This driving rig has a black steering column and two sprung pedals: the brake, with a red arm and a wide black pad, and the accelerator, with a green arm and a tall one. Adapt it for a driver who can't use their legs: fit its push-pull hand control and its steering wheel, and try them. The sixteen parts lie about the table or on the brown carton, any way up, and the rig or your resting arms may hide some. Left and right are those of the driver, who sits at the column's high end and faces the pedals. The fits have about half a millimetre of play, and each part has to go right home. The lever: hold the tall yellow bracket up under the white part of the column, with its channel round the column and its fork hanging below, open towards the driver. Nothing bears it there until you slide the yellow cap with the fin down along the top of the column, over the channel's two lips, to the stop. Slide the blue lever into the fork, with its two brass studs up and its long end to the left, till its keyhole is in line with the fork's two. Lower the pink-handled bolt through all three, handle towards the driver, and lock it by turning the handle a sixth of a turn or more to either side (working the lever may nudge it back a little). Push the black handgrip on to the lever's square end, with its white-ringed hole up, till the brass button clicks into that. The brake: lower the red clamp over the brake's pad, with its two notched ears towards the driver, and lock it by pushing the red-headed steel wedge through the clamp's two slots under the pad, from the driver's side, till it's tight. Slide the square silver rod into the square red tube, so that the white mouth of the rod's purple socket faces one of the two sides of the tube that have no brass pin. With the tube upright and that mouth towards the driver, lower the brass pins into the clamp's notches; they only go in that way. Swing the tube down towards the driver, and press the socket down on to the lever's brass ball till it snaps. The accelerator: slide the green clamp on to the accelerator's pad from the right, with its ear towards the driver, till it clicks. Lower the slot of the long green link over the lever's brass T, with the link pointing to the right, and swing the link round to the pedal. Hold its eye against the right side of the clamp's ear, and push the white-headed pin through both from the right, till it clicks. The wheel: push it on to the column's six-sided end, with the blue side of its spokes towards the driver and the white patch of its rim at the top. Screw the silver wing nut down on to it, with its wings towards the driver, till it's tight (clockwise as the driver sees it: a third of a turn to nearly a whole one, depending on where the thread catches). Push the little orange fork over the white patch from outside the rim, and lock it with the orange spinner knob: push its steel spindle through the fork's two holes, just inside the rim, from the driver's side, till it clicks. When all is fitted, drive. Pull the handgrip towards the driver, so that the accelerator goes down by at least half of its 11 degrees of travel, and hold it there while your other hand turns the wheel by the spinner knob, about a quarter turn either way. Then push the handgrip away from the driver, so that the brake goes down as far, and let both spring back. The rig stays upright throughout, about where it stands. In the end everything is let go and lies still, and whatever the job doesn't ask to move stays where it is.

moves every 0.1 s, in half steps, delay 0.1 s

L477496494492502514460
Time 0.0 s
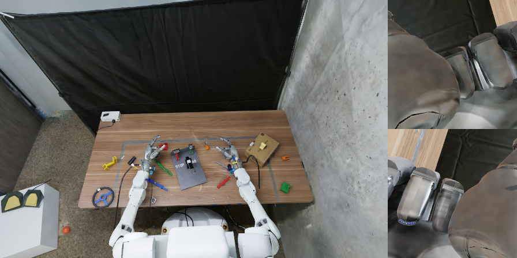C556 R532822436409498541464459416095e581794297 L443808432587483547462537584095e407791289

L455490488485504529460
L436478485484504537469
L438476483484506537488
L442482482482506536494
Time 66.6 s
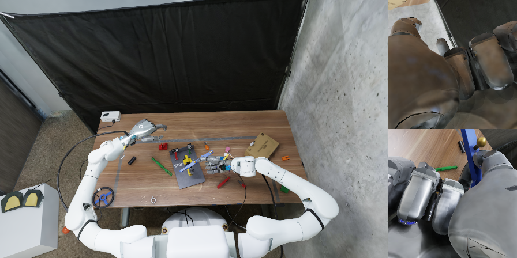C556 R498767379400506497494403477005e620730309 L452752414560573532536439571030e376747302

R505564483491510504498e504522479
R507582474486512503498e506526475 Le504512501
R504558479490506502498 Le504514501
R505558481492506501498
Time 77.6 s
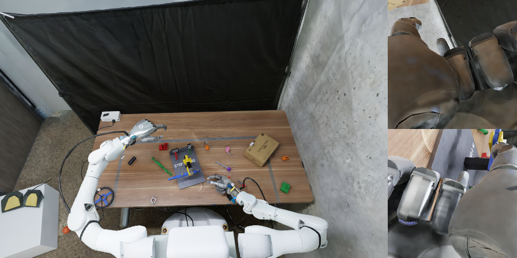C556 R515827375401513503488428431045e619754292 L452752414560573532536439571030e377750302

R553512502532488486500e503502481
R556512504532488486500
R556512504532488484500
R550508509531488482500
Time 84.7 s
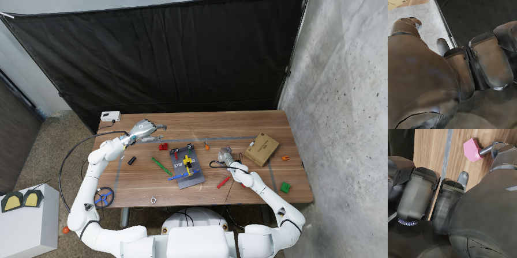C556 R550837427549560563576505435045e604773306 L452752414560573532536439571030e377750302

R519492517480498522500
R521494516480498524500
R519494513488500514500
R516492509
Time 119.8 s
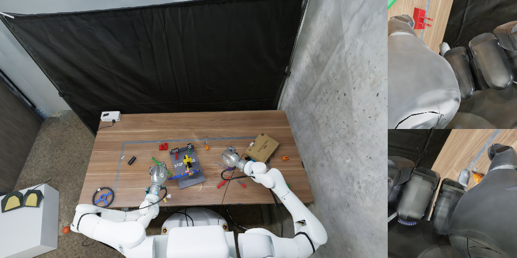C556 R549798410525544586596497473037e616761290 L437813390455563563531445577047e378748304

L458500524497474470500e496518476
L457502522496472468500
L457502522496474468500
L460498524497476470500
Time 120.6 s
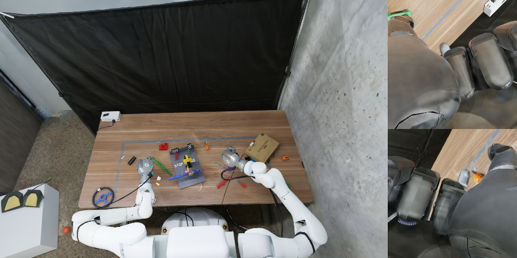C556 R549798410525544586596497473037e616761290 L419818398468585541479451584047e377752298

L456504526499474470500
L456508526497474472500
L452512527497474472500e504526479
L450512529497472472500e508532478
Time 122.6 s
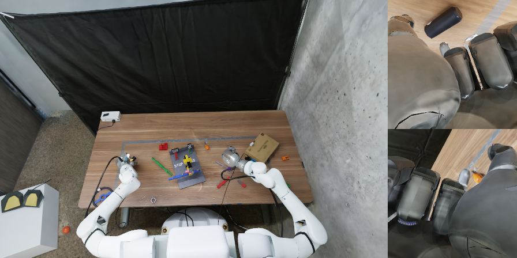C556 R549798410525544586596497473037e616761290 L391834412514597522416500555047e382765294

hold
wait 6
L491512518500500500495
L482526536498498500495
L479532540
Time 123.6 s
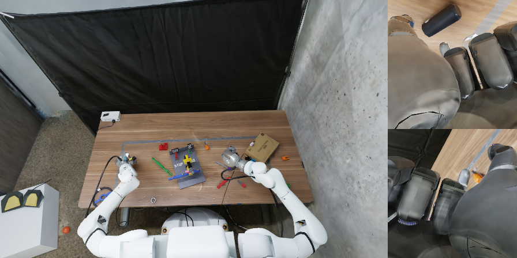C556 R549798410525544586596497473037e616761290 L389836415515596522416501554046e383766295

L483528538
L487522529
L493522518
L500522510
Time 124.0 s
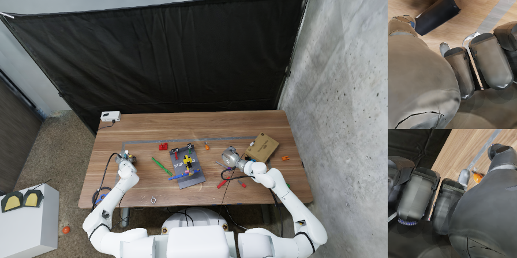C556 R549798410525544586596497473037e616761290 L386841421515596522415501553045e386768300

L503522506
L503518504
L502510502
L500510502
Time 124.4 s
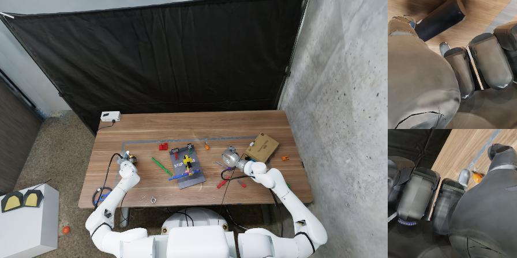C556 R549798410525544586596497473037e616761290 L386845422515596521415502553045e388769301

L501512504
L503516504
L502512502
L500506502
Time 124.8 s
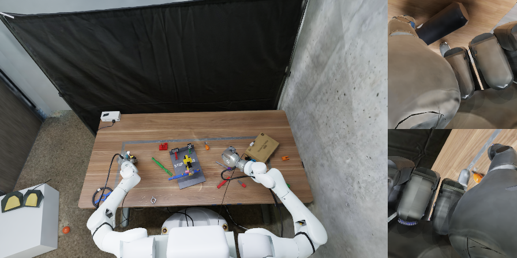C556 R549798410525544586596497473037e616761290 L387847423515596521415502553045e389770302

hold
hold
hold
hold
L502500500500498502460
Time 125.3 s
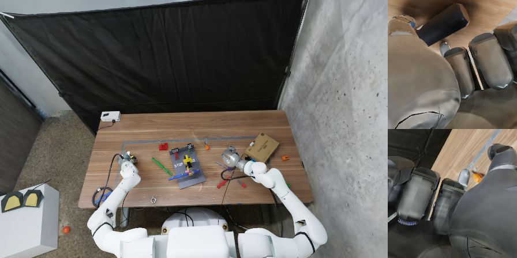C556 R549798410525544586596497473037e616761290 L387847423515597521415501553045e389771302

L500500500500498502460
L502500500500500500482
L502500500500500500482
L500500498500500500482
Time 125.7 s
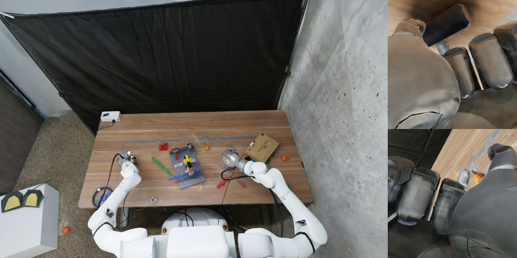C556 R549798410525544586596497473037e616761291 L387847423514597522415501553021e389771302

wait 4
R469500500498498511500 L500480500
R439498501496494521500 L502458500
R425498502494494525500 L501444504
R427494503494494523500 L513438502499500492490
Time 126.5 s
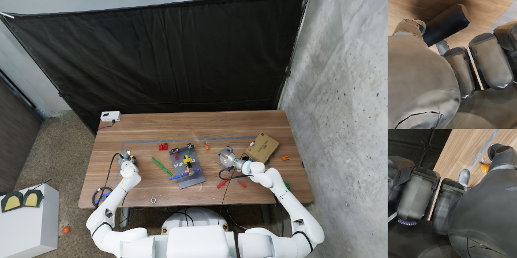C556 R541798410519547586597506476037e614764292 L387844422514597521415501552021e388769302

R427492501494494523500 L524438496493500483490
R427488501494492523500 L528432495492502481490
R453494500497494515500 L513450504498500490490
R455490500496496513500 L514458501498500488490
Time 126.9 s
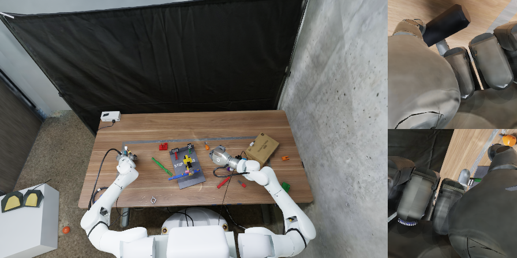C556 R528796410507553585596520480037e610770297 L392834420524596516416513552021e384763302

R441488499495494517500 L527462491492500479490
R424484498494492521500 L529448493494502477490
R455490498496496513500 L513458502498500488490
R457486498496494511500e489504518 L514462499497500486490
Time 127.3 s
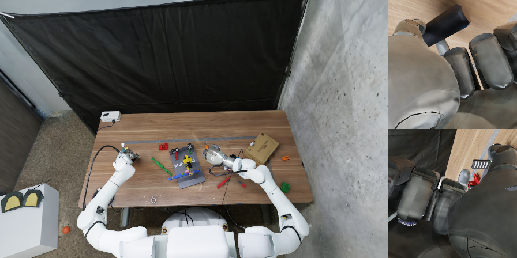C556 R516794409498556583594530482037e606774300 L397827418536593511418526552021e382759303

R444482496494492513500e484506523 L527460491494502479490
R428478493495490517500 L529448493494502477490
R455486496498494511500 L514462501500502488490
R456486494496494511500 L516462499499502486490
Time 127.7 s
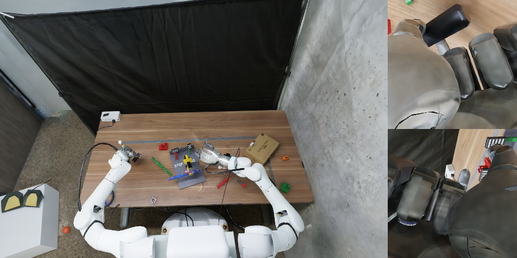C556 R506791408488558581592538486037e602776304 L402821416548587506423539551021e380756303

R444480492495494515500 L526462489494502479490
R429476489495490517500 L531452490494504477490
R456486494498494509500 L512464500497502486490
R458482491496494509500 L512464500499502486490
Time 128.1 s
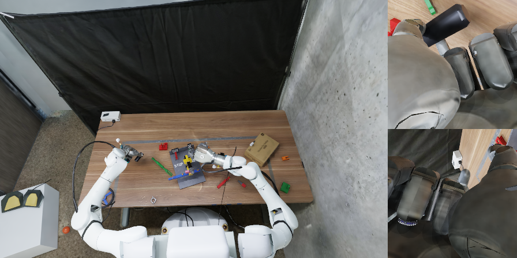C556 R495787406479559578588546489037e597779308 L408814414560580502431551551021e379753302

R445478488494492511500 L523460492496502478490
R432472484495488515500 L529452491496504476490e489474496
R460484491498494509500 L512470498499502486490e491476498
R459484487497494507500 L510468498500502488490
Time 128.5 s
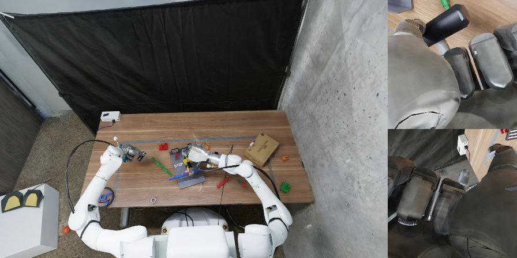C556 R485783404470559575585552493037e592781312 L413807412570571498440561551021e378750302

R446478481496490509500 L521466490496504480490
R431470476494488513500 L529454491497506474490
R459482489496492509500 L512468498499502486490
R461482485497492507500e487498517 L511470496499502486490
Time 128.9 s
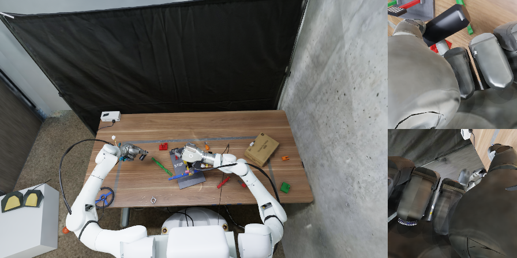C556 R475779401462559571582557496037e587782315 L418801410579561494450570552021e377748301

R450478481496490509500 L524464489498506480490
R434470473494488511500 L529454491500506476490
R461482485497494507500 L513472496499502486490
R462482483497492505500 L513474496499504486490
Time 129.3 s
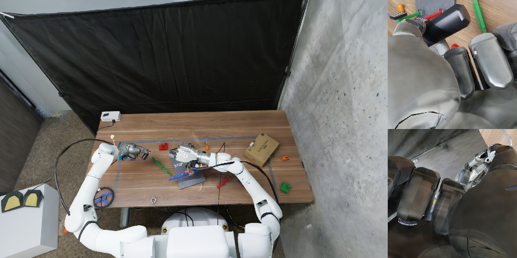C556 R466774397454558567578562500037e583782319 L423794408586550490461576552021e376747301

R451478475495490507500 L524464489500508480490
R437470467494486509500 L528456489502508475490
R462484481497492505500 L513474496501504486490
R462484481497492505500 L513476496499504486490
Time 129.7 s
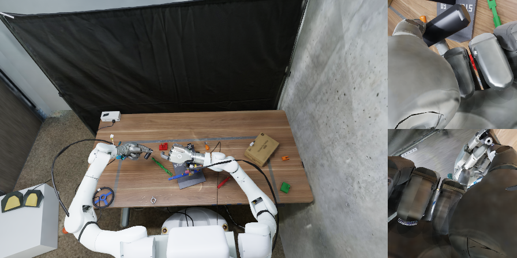C556 R456769392447558562575566503037e578783322 L428788405591539486474580554021e376747300

R453480474495490505500 L527464491500508480490
R438472463495486507500 L533456490502510475490
R463484478497492505500 L517474495501504486490
R486496492 L519472492501506484490
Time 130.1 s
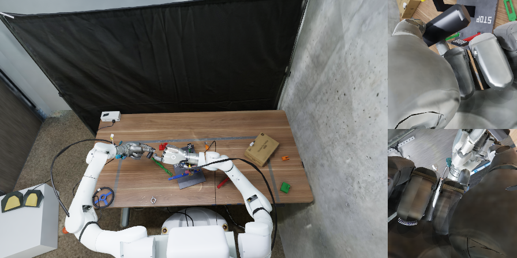C556 R447765387440557556572569506037e573783325 L433781403594527481488583555021e376748300

L528462489502510477490
L531460490504510477490
L516478497502504487490
L511482496502504489490
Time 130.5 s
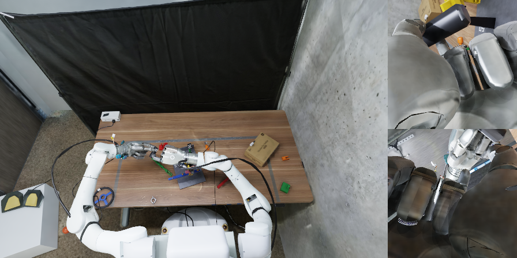C556 R447765386440557556572569506037e572783325 L438775401596515476502583556021e377750301

L513478496502506487490
L513480496502506487490
L510484498502504491490
L510486498503502493490
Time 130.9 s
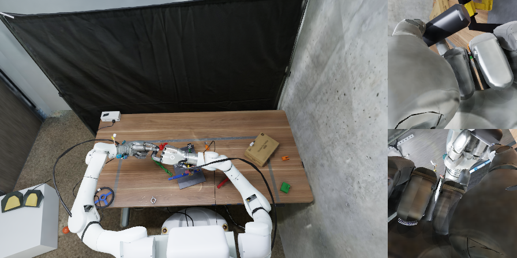C556 R446765386440557556572569506037e572783325 L441772400596508472510582556021e378751301

L508486499501502494490
L509486496501504494490
L509486496501504492490
L508488499501502494490
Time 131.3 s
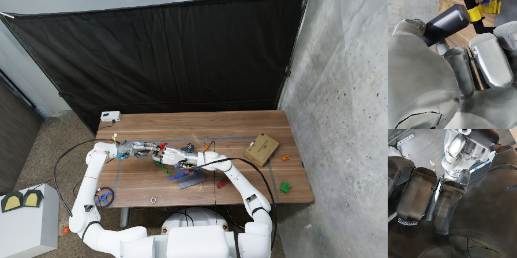C556 R446765386440557556572569506037e572783325 L443769399595504470514581557021e378752301

L502494502
hold
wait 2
R490512510
R483522517
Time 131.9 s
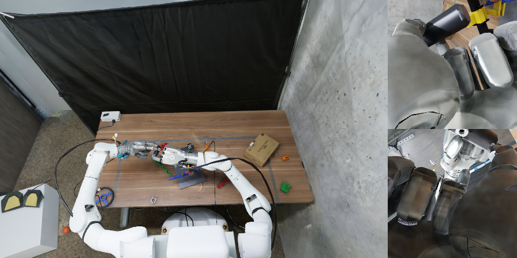C556 R446765387440557556572570506037e571783325 L444768399595502470516581557021e378752302

R483524519502500498500
R484518515
R486512513
R488512510
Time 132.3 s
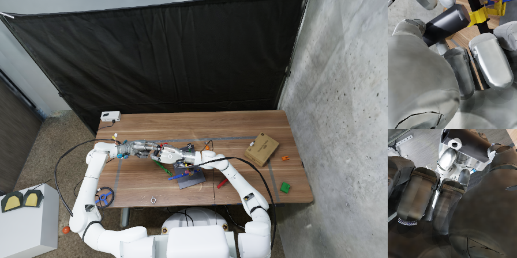C556 R443769390440557556572569507037e569782327 L443768399595502470516581557021e378752302

R490510510
R495506505
R495506505
R493508507
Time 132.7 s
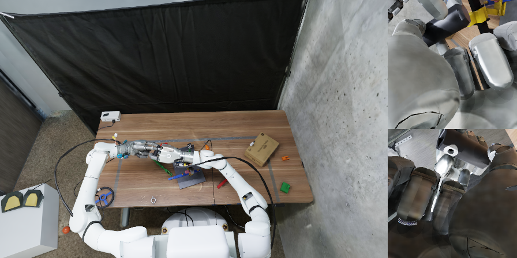C556 R441771391440557556572569507037e567782328 L443768399595502470516581557021e378752302

R492510510
R495506507
R499502504
hold
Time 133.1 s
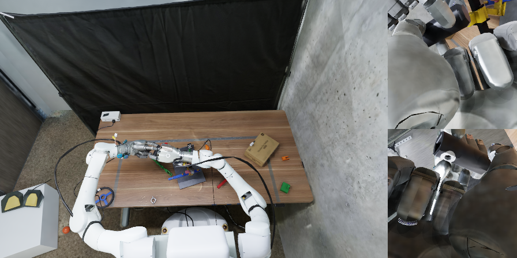C556 R440772392440557556572569507037e567782328 L443768399595502470516581557021e378752302

hold
hold
R500500500500500500462
R500500500500500500462
R500500500500500500482
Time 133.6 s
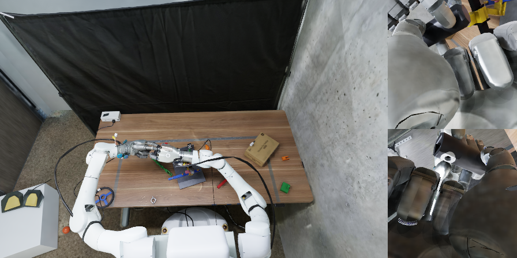C556 R440772393440557556572569507021e567782328 L443768399595502470517581557021e378752302

R500500500500500500482
R500500500500500500482
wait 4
L500500500502500500522
L498498502502500500522
L498500502500500500518
hold
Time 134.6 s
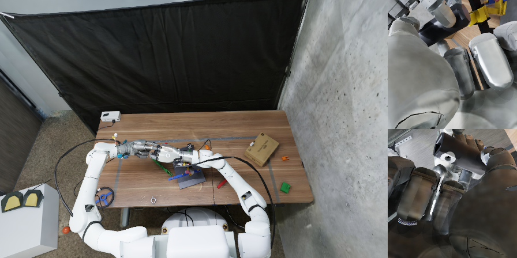C556 R440772393440557556572569507021e566782328 L443768399595502470517580558035e378752302

L492500501
L483502505
L471500509
L470500512
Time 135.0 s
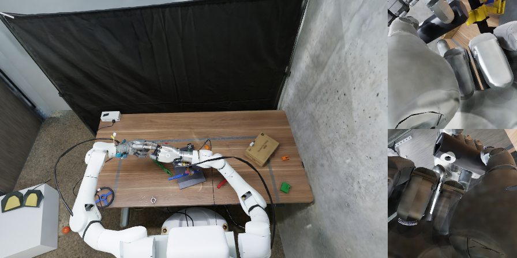C556 R440772393440557556572569507021e566782328 L441768400595502469517580557036e378752303

L477500508
L481500508
L483500505
L483500507e494482501
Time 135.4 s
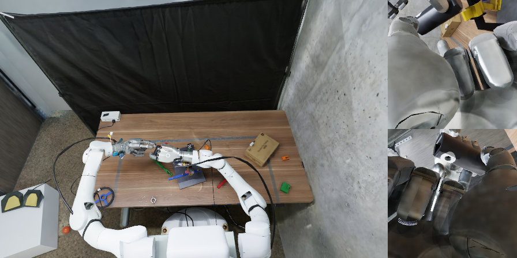C556 R440772393440557556572569507021e566782328 L437768401595502469517580557036e379750304

L485500505e494482501
L483502505
L485500505
L489500504
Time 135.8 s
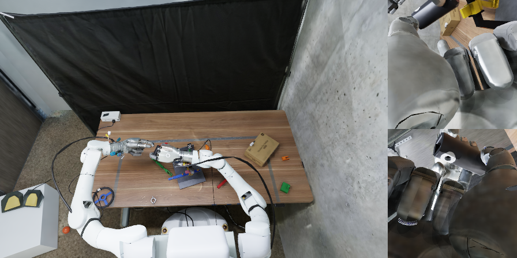C556 R440772393440557556572569507021e566782328 L434767402595502469517580557036e378748304

L494500503
hold
hold
hold
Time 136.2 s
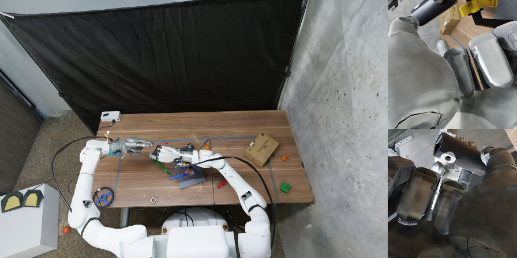C556 R440772393440557556572569507021e566782328 L433767403595502470516580557036e378748305

R491504498487510498490
R485508497475518498490
R478508490469522500490
R480512491469522500490
R480516489469522500490
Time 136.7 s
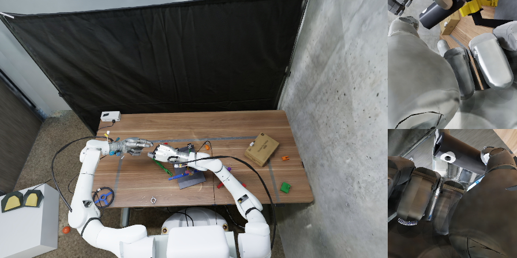C556 R437774393449568553573567486021e561786325 L433767403595502470517580557036e378748305

R480522491469522500490
R478532490469522500490
R477540488469522500490
R477548488469522498490
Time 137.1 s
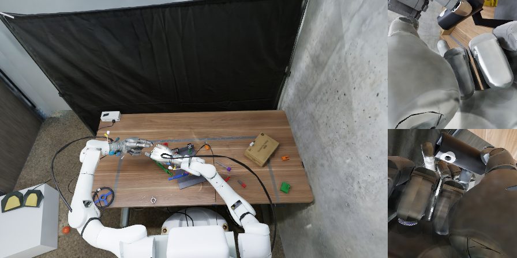C556 R434779392458579545569560460021e553790319 L433767403595502470517580557036e378748305

R477552488469522498490
R476556490469522498490
R478558490469522498490
R478562490469522498490
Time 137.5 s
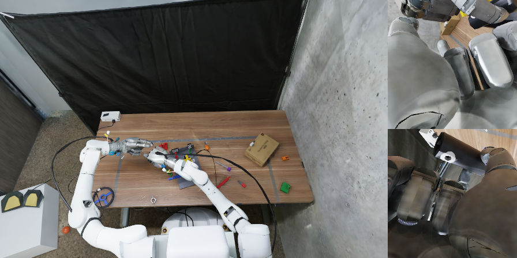C556 R430789391466588534562548438021e543793312 L433767403595502470517580557036e378748305

R477564488469522498490
R477570488469522498490
R478574490469522500490
R484554493480514500490e485498497
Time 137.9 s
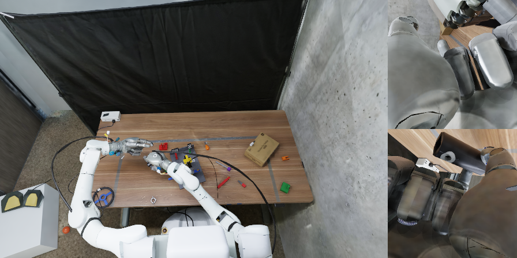C556 R427802391471594520551532420021e535794306 L433767403595502470517580557036e378748305

R486556492481512497490e492496503
R487562496479514496490
R487558494481514497490
R488558492481514497490
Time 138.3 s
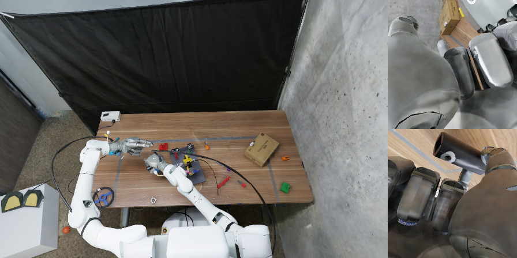C556 R424813390474596509542519412021e531793305 L433767403595502470517580557036e378748305

R490568490479516498490e484494503
R490568490479514498490e489492508
R513544473487508498490
R532522455494506499490
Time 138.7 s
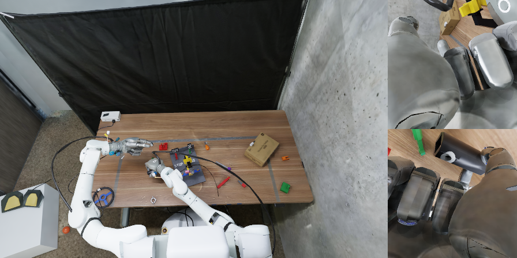C556 R423825388475597498534507406021e528793304 L433767403595502470517580557036e378748305

R539518446494506499490
R521514462e528516485
R519502470e529512493
R522496474
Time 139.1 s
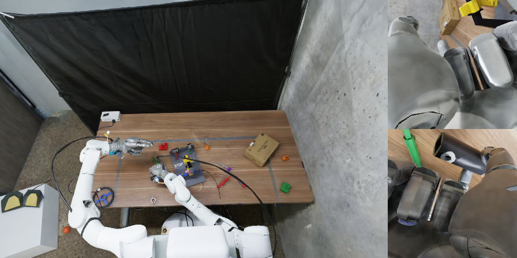C556 R429828380476597495530503405021e533796299 L433767403595502470517580557036e378748305

R522494474
R518500474
R515500481
R513500483
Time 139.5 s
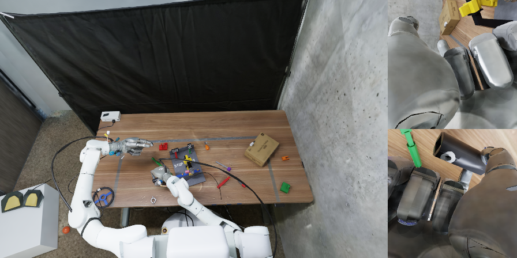C556 R432827375476597496531503405021e537798296 L433767403595502470517580557036e378748305

R514500485
R512500488
R512500488
R510502488
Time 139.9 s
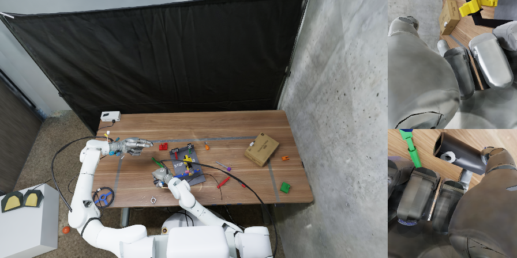C556 R434827373476597496531503405021e539799294 L433767403595502470517580557036e378748305

R506502491
R503502495
hold
hold
